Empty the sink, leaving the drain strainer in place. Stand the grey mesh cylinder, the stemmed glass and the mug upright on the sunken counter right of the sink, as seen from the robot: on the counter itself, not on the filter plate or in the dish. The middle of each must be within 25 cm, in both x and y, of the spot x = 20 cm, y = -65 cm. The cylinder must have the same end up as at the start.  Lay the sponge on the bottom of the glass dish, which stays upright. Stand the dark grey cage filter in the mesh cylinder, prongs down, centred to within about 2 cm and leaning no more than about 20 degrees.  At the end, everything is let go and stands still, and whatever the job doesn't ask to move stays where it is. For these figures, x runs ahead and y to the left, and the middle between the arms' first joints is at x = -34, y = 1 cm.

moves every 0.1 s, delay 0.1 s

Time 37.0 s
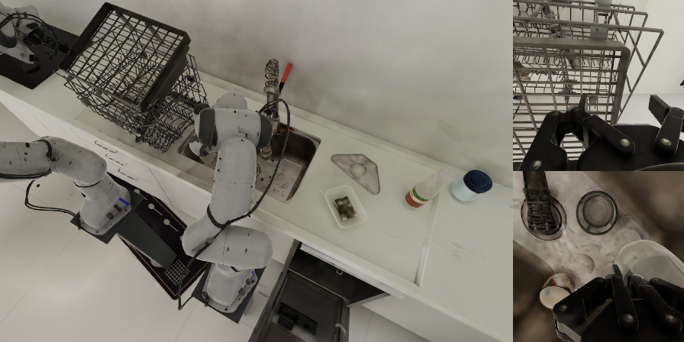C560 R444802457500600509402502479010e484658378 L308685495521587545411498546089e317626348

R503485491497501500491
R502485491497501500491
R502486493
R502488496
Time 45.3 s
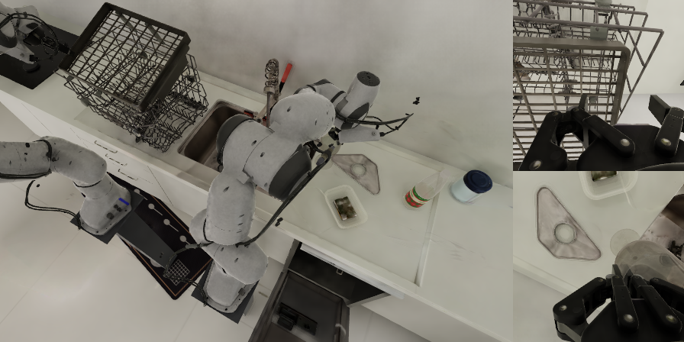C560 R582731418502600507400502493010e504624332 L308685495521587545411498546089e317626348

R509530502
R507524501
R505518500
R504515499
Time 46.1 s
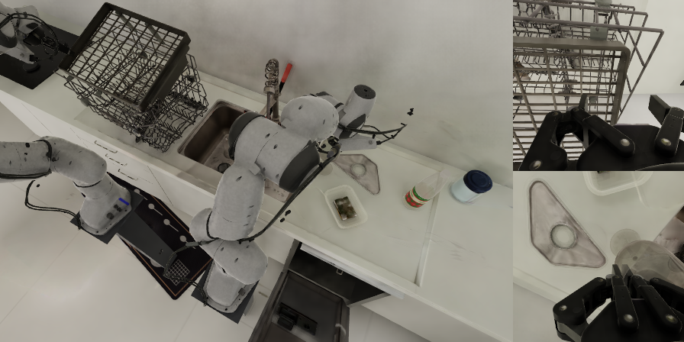C560 R586746420502600506400503493010e509629339 L308685495521587545411498546089e317626348

R501510497
R501511497
R500509497
R500506496
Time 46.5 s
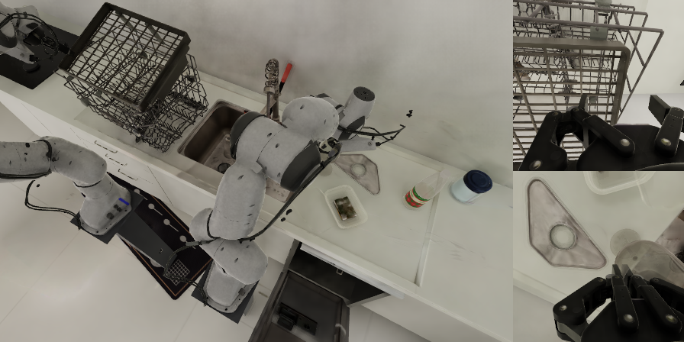C560 R586748420502600506400503493010e510630340 L308685495521587545411498546089e317626348

R500503496
R500501496
R500501496
R500501496
R499501496
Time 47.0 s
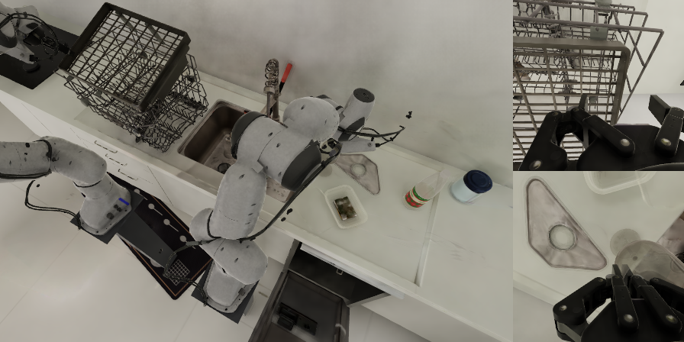C560 R586750420502600506400503493010e511630340 L308685495521587545411498546089e317626348

R499500497
R498499499
R498498500
R498498500
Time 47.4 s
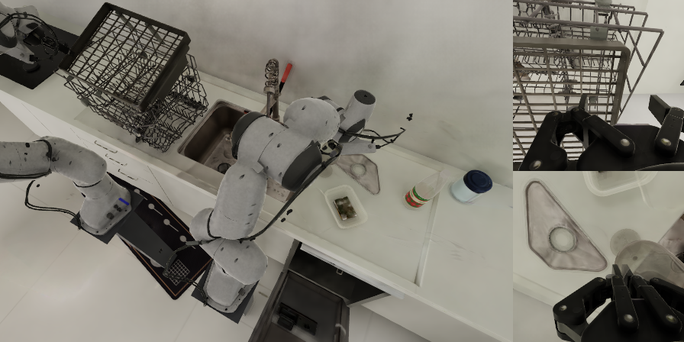C560 R586750419502600507400502494010e511630340 L308685495521587545411498546089e317626348

R498498500
R498498499
R499498499
R499498499
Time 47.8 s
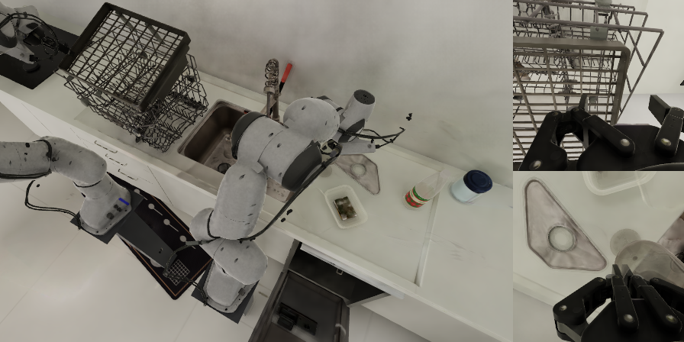C560 R586750420502600507400502494010e511630340 L308685495521587545411498546089e317626348

hold
hold
hold
hold
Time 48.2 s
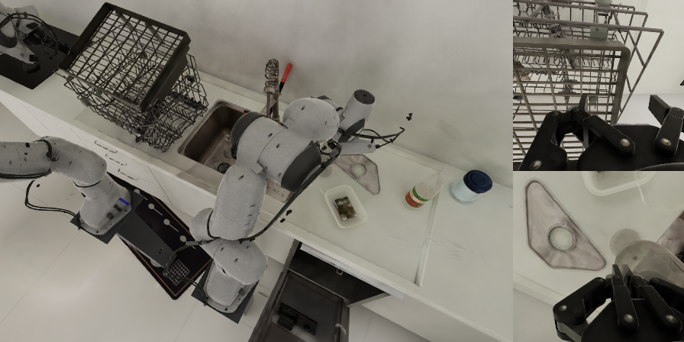C560 R586750419502600507400502494010e510630339 L308685495521587545411498546089e317626348

hold
R501500500500500501526
R501500500500500501526
R501500500500500501525
R500501500499500501516
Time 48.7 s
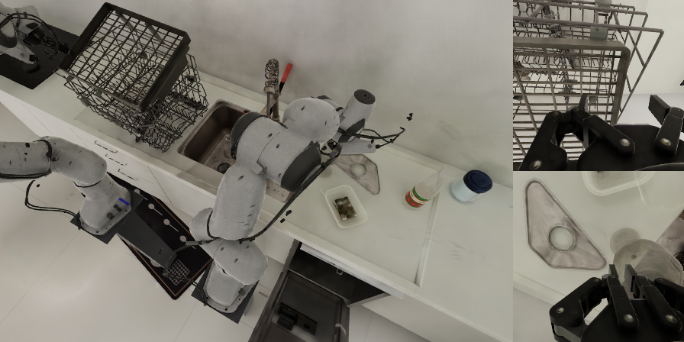C560 R586749419502600507400502494019e510630339 L308685495521587545411498546089e317626348

R499489499499500500507
R498474498
R498457496
R498444494
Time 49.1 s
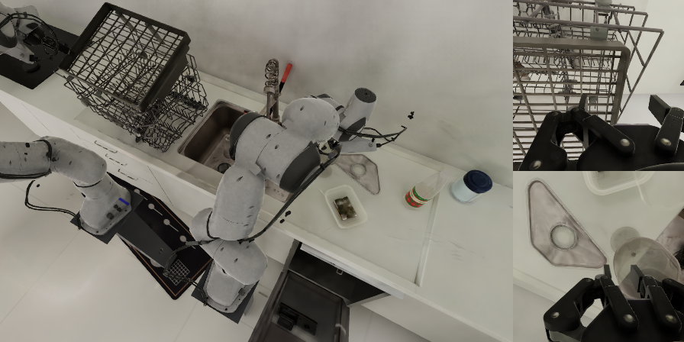C560 R586746420502600508400503494035e509628338 L308685495521587545411498546089e317626348

R491434491498502499500
R484430487498504498500
R470434482497509497500
R458439479496512495500
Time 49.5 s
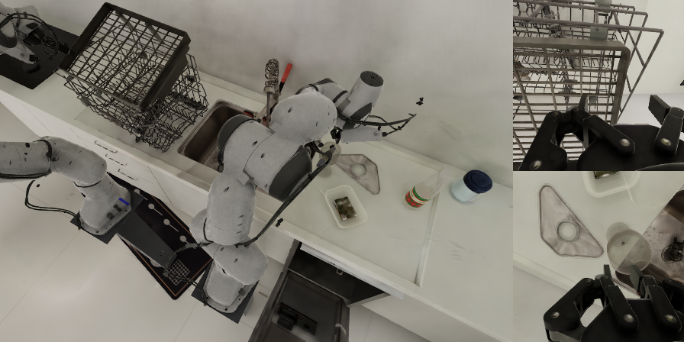C560 R583726419502599510400503496035e502623330 L308685495521587545411498546089e317626348

R447448476496515494500
R440455473496516494500
R441467474497515495500
R446477475498514496500
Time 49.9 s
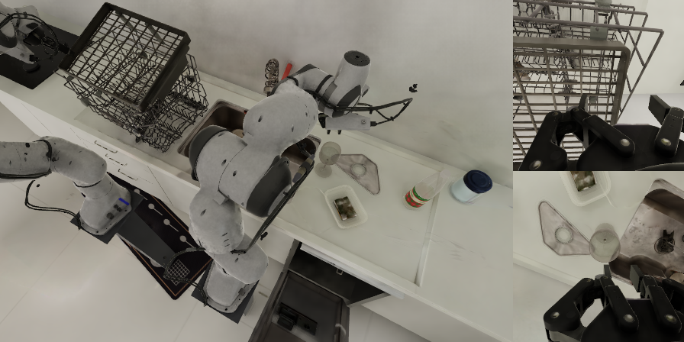C560 R569709415507599508400506508035e491618319 L308685495521587545411498546089e317626348

R453486477498512496500
R456493479499512497500
R456497482499512498500
R456499484500511499500
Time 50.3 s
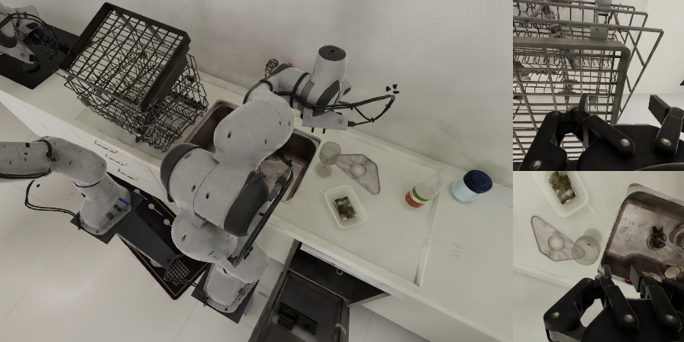C560 R555703412509599508402507518035e481616309 L308685495521587545411498546089e317626348

R455501486501511499500
R453503488502511500500
R452504489502510501500
R451506491503510502500
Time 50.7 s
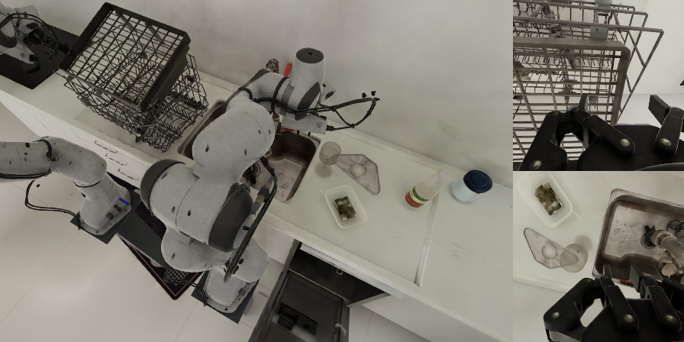C560 R540703408510599509404507527035e473617301 L308685495521587545411498546089e317626348

R451508493504510503500
R453509494505510503500
R454510496506510503500
R454511497506510502500
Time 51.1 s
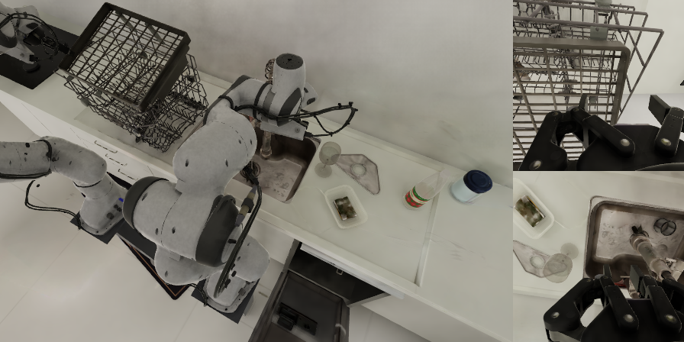C560 R525705407507599510406503535035e468618294 L308685495521587545411498546089e317626348

R455512498506510502500
R455513499506510502500
R454514501506510503500
R456514502506509503500
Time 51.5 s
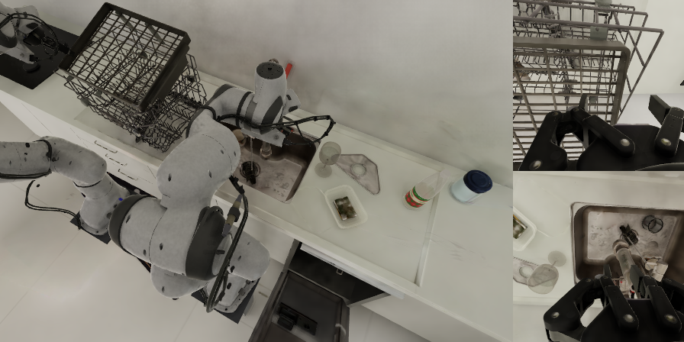C560 R511708406505599514409499542035e463620288 L308685495521587545411498546089e317626348

R456515505506510503500
R456516508505510504500
R457517510504510504500e503501494
R458518514503511504500
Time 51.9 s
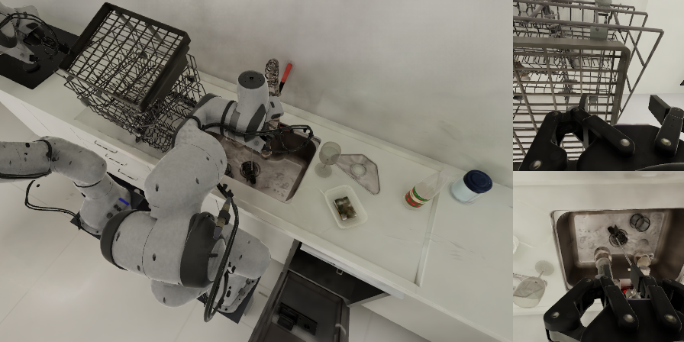C560 R500712407503598518413494548035e461622284 L308685495521587545411498546089e317626348

R459519518503511505500
R460520520502511505500
R462523525501511506500
R463525530500511507500
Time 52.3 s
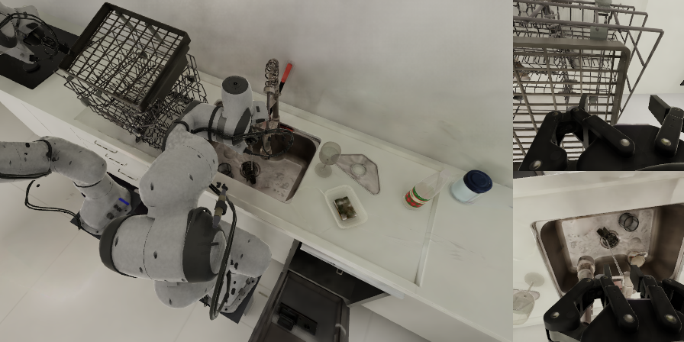C560 R487717409502598520418490556035e461622284 L308685495521587545411498546089e317626348

R464525532499511508500
R465525537498511508500
R466524542497511509500
R468524545497510509500
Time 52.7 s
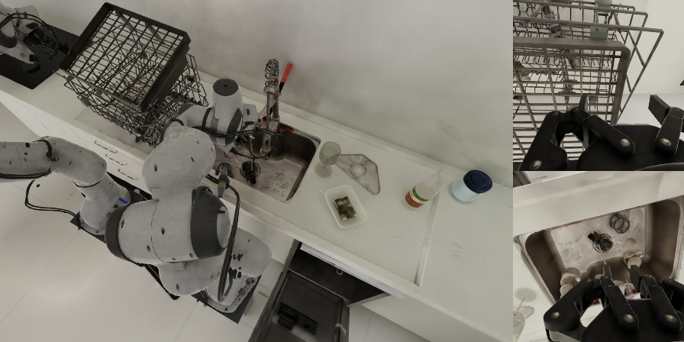C560 R477724416499598520425486564035e463619292 L308685495521587545411498546089e317626348

R472525548496511510500
R475526551495511510500
R478526551494511509500
R481527553494510508500
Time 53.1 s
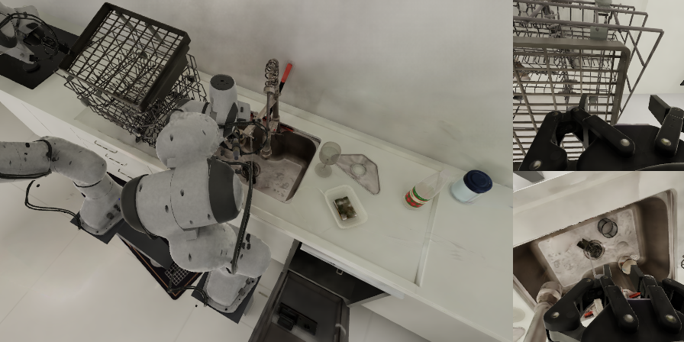C560 R468730425493598517433482572035e468617307 L308685495521587545411498546089e317626348

R484529555494510508500
R485529554494510508500
R486531554494511507500
R487532554494512507500
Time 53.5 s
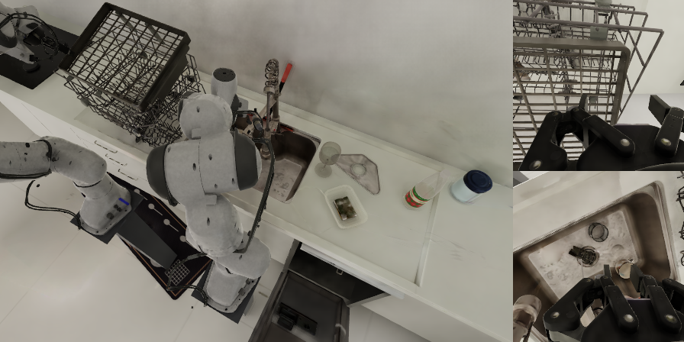C560 R464736435488598514440482578035e475618322 L308685495521587545411498546089e317626348

R488532553494513506500
R489535553494514506500
R490537552494515505500
R491538550494515504500
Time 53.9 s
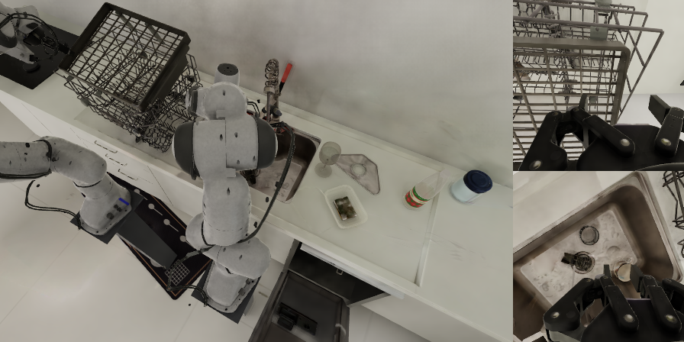C560 R461744449483598510452483586035e485624339 L308685495521587545411498546089e317626348

R494541549494517502500
R497543548494519501500
R499543545494518500500
R502545543494520499500
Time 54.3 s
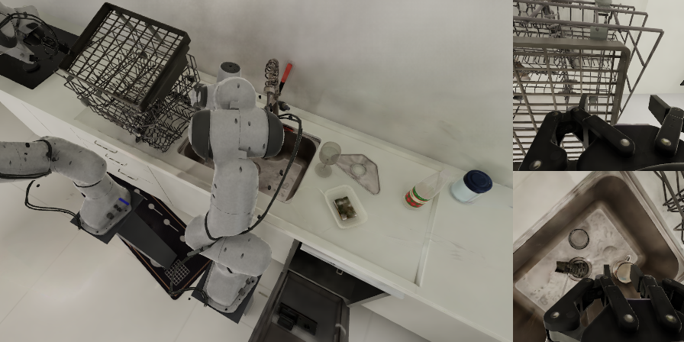C560 R459752459480598508465485592035e489631352 L308685495521587545411498546089e317626348

R505547542494522497500
R506542535495519496500
R508543533495520495500
R511545532495522494500
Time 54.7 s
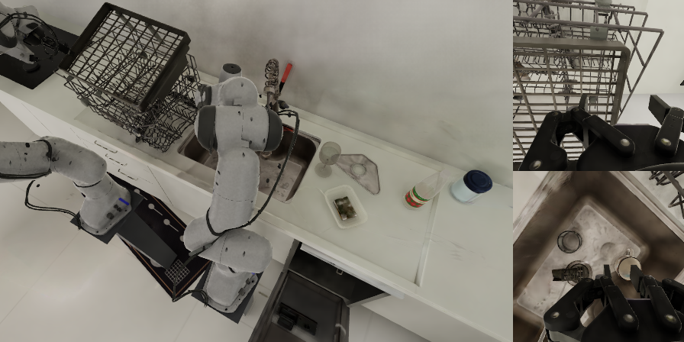C560 R460763469482598507486490598035e489640363 L308685495521587545411498546089e317626348

R511537526496518494500
R512541525496519493500
R514544526496521492500
R512537521496517492500
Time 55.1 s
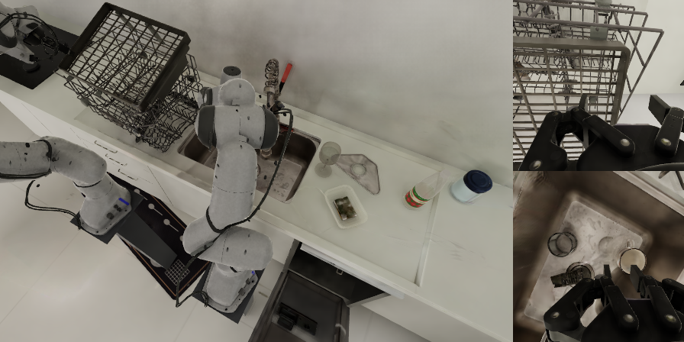C560 R462772475486599506504494600035e487648370 L308685495521587545411498546089e317626348

R512541522496518492500
R513545523496519492500
R513541520496517492500
R513546520495516492500
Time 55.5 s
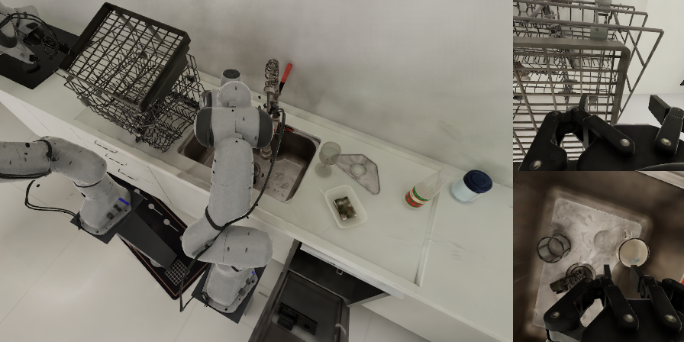C560 R465781480490599506522496597035e484655376 L308685495521587545411498546089e317626348

R512550519495517491500
R511550520495517491500
R508555518496514492500
R504557517496511493500
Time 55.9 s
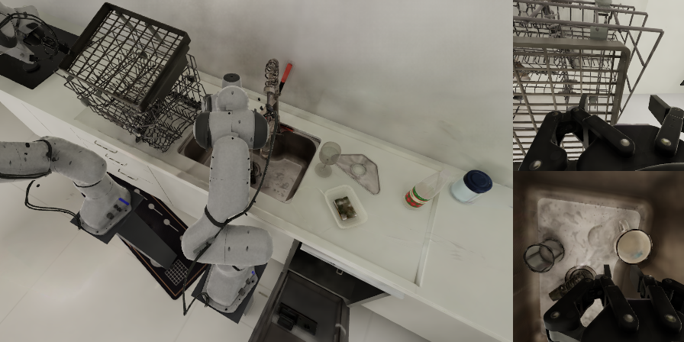C560 R468792484495600504538498593035e481665381 L308685495521587545411498546089e317626348

R502555515497508493500
R502544512497506494500
R501539510498504494500
R500533507498502495500
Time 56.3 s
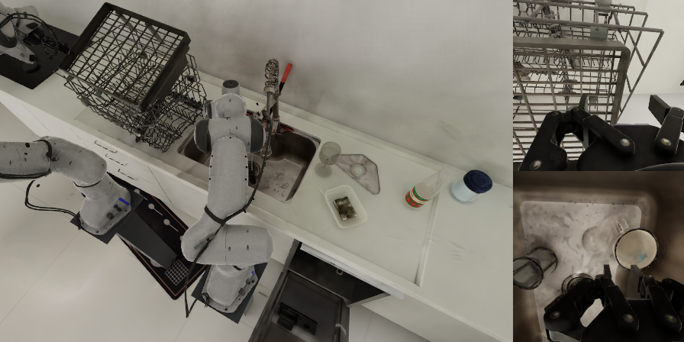C560 R468803487497600502544499590035e479676385 L308685495521587545411498546089e317626348

R500530505499501495500
R500528504498501495500
R500526503498501495500
R501524503499501495500
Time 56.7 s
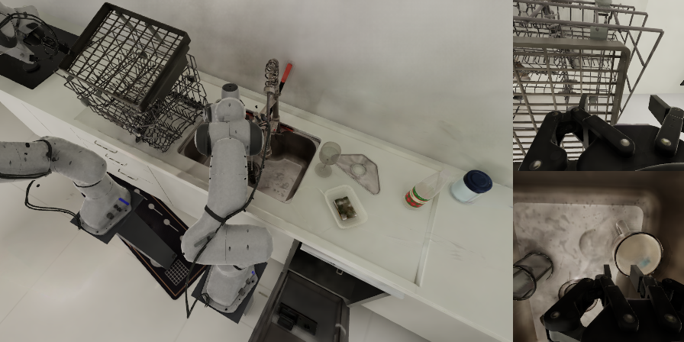C560 R467810489497600502546499589035e478683386 L308685495521587545411498546089e317626348

R501522502499501495500
R501521501499501495500
R501520501499501496500
R501520501499501496500
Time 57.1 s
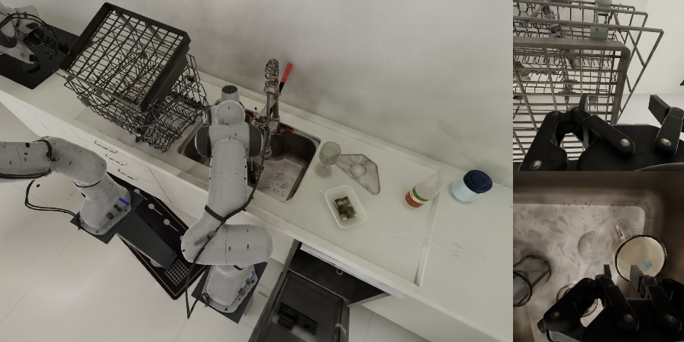C560 R466814489498600502546499589035e477687387 L308685495521587545411498546089e317626348

R501517501499500496500
R502515500499500496500
R501512500499500496500
R501511499499500496500
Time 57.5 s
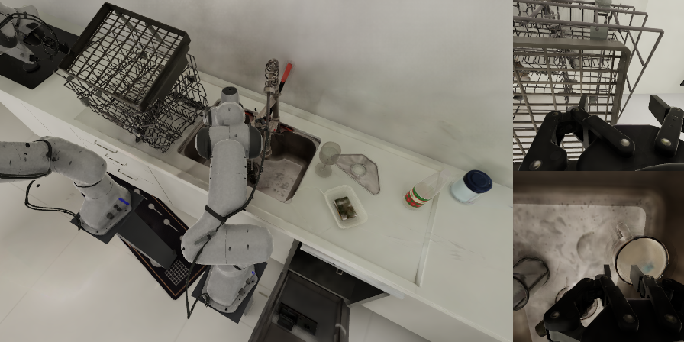C560 R466816490498600502546499589035e477689387 L308685495521587545411498546089e317626348

R501511499499500496500
R502511499498500496500
R502510498498501496500
R502507499499501496500
